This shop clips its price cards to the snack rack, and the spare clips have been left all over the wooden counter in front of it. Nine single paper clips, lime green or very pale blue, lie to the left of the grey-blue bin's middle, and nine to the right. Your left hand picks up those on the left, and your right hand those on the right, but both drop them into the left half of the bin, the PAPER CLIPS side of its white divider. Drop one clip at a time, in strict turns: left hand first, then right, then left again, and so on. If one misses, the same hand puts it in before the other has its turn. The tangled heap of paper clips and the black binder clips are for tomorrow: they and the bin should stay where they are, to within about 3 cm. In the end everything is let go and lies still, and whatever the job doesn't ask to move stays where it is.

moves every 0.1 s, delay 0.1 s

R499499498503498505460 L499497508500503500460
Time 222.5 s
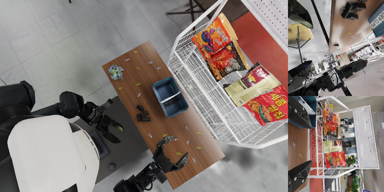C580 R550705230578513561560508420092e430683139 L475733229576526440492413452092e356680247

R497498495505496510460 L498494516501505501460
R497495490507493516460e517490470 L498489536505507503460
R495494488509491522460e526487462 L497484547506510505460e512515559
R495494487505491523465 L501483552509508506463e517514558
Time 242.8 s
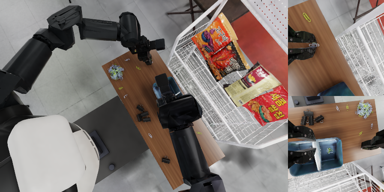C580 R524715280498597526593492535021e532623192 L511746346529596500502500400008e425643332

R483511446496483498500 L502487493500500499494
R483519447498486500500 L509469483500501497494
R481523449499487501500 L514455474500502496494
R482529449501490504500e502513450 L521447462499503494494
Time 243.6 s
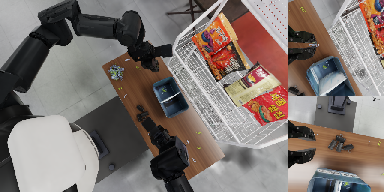C580 R514732241486596525577494564021e534625158 L521719323537593500498501400008e424640333

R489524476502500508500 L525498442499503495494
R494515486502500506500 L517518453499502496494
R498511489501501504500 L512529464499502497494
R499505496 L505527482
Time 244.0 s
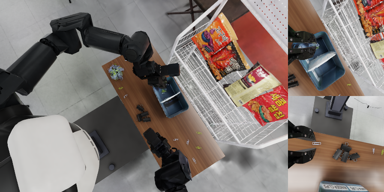C580 R511740233477593529577499564021e531629148 L531720302544590497495499400008e430646328

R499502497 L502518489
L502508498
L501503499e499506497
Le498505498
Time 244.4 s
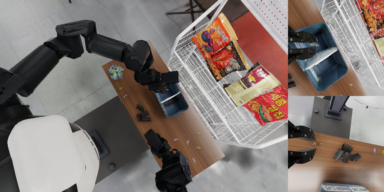C580 R511741232477593529577500564021e531629147 L531727297544590497494499400008e431650326

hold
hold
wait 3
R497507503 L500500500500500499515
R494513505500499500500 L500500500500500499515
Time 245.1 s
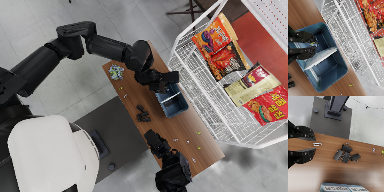C580 R510741233476593529577500564021e531630147 L532727298544590497494499400008e431650325

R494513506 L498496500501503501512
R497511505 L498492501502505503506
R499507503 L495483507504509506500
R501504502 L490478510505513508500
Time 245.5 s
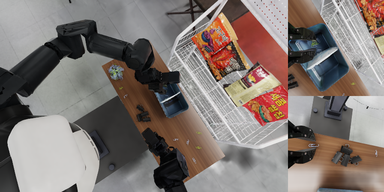C580 R508745234476593529576500565021e531632150 L531725298543590497491501400020e432649325

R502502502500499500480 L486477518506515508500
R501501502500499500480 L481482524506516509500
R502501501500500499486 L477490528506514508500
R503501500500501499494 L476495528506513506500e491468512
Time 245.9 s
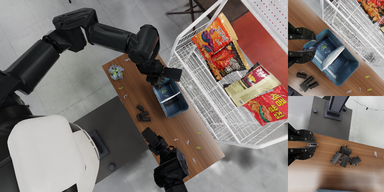C580 R507746235475592529576500565008e531632151 L523717305528596495467504406021e436636327

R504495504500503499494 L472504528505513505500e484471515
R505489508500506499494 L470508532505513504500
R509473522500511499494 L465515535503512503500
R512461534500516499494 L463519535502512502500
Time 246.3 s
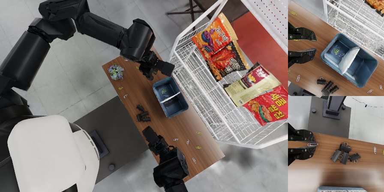C580 R508743236477593529580501560008e532632152 L513718316521598496450507414021e429626333

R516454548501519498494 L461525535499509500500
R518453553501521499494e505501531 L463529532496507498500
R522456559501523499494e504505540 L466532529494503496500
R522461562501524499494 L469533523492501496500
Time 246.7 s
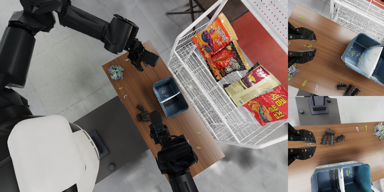C580 R514727253487593533594501533008e534630163 L500727330524597490440506420021e414626339

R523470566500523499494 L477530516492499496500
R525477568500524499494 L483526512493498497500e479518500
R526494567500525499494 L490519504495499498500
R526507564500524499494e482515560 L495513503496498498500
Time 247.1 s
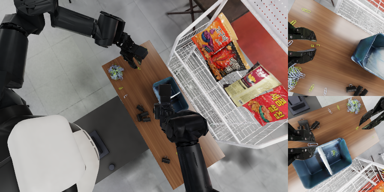C580 R522716280500593535600500500008e533632185 L492738337529594481441502419021e403631340

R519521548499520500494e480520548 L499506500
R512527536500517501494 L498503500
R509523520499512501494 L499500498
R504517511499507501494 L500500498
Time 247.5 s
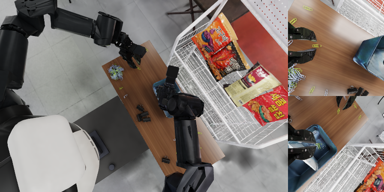C580 R529724298509594534597500474008e526638202 L491741338530593479442501418021e402633340

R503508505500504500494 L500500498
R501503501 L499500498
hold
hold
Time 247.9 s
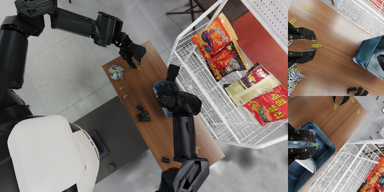C580 R530727300511594533595500469008e524640205 L492740337531593479442500418021e402633340

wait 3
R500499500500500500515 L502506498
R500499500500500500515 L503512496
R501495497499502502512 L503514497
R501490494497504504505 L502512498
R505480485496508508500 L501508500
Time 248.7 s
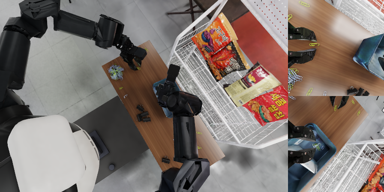C580 R529726299509594531594502467020e524639205 L493744336531593478442500419021e403635339

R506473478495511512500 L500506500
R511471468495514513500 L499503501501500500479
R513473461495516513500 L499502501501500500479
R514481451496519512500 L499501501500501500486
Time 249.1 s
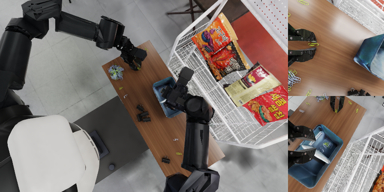C580 R530717290498597525588514454021e527636201 L493746335531593478442500418015e404636339

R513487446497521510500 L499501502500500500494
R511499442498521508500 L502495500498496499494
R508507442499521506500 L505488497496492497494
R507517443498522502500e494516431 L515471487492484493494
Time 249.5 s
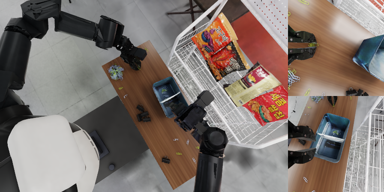C580 R538711266490597523563524426021e533637174 L493745335533592477445499417008e403636339

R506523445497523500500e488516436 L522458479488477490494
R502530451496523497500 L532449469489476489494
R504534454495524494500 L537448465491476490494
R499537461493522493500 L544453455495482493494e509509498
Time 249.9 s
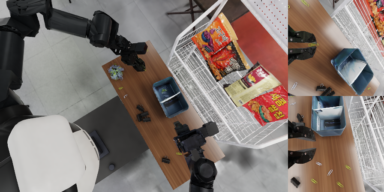C580 R543721244502598520533518407021e529643150 L503728326552583479475492404008e398634340

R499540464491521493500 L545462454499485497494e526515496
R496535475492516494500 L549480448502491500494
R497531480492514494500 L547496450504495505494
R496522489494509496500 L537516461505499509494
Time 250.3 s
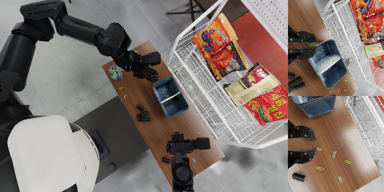C580 R546735230518598506506505400021e525648144 L521717308556582491495493400008e409639337

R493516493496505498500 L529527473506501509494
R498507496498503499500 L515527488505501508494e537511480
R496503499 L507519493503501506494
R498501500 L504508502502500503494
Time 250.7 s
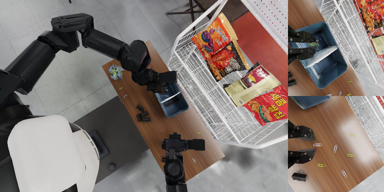C580 R545740228521598500498500400021e524651146 L530725296547588496494498400008e429644329

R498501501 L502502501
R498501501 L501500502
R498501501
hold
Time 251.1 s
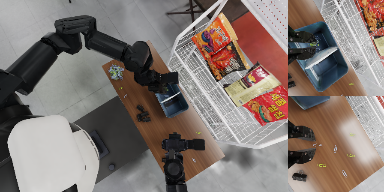C580 R545740228521598500498500400021e524651146 L531727297545589497494500400008e432644328

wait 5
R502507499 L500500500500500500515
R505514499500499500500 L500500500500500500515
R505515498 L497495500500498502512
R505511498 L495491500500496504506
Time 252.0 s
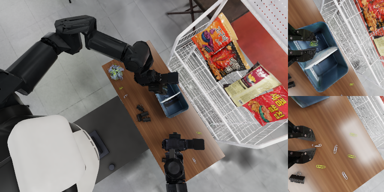C580 R545744228521598500499500400021e524652147 L531727297544590498494500400018e432644328

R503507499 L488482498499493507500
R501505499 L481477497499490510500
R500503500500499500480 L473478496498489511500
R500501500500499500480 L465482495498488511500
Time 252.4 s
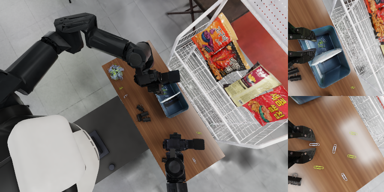C580 R546746228521598500499500400018e524653147 L524720296533595502506500400021e433642328

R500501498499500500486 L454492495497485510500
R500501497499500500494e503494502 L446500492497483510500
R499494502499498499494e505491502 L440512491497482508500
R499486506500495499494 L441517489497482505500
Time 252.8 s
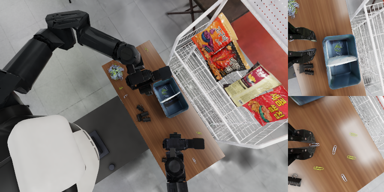C580 R546746228521598500500500400008e524652148 L505718295518598505530499405021e423643332

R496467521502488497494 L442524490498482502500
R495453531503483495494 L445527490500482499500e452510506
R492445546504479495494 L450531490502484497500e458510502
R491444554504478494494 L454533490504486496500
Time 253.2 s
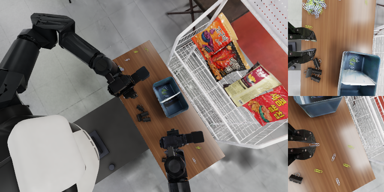C580 R544733236524597505519500402008e527647151 L484727293517598510555499416021e405649335

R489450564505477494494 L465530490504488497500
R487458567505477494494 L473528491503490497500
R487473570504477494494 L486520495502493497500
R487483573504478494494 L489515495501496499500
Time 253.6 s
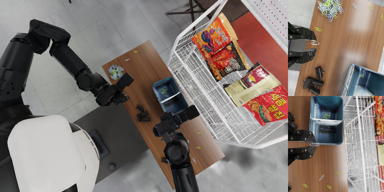C580 R538716262528594519550503414008e531643166 L473738292521596519568500427021e395655333

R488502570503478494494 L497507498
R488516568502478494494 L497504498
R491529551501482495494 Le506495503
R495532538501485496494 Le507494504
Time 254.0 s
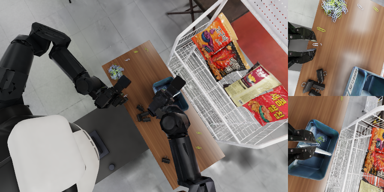C580 R531718291527590534576502435008e530642188 L472741291521596520570499428021e394657332

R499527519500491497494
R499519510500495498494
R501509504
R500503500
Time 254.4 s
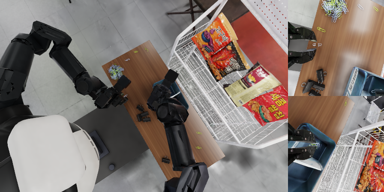C580 R530726300526589538583500445008e527643197 L471741291521596520570499428021e395655332

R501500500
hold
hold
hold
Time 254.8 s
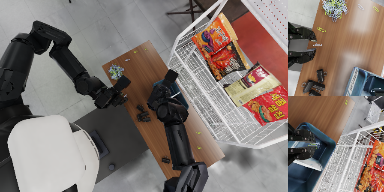C580 R530727300525589538584499445008e527643198 L471741291521596520570500428021e395655332

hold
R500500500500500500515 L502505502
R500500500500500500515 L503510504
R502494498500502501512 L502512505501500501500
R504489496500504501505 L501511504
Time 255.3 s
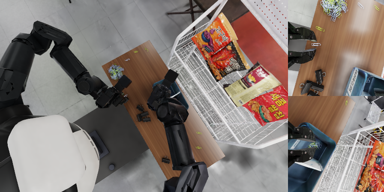C580 R530727300525589537583500445018e527643197 L472743292521596520570499429021e396655332

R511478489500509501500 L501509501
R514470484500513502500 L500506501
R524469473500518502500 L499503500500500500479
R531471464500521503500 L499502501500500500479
